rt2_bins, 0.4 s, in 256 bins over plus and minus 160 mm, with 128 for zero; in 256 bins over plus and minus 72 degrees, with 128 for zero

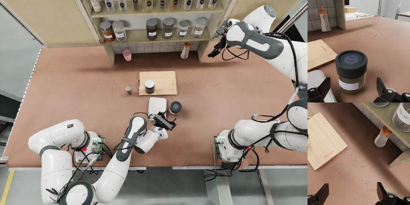R 541 -364 342, 23 30 -92, 79 -61 0, 84. L 168 -95 118, 69 -60 -40, -65 -76 2, 84. Camera -92 24 1048, 36 1 -93, -1 -100 -1

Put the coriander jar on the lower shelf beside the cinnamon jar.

0 153 96 162 117 139 89 0 128 129 128 128 128 128 0
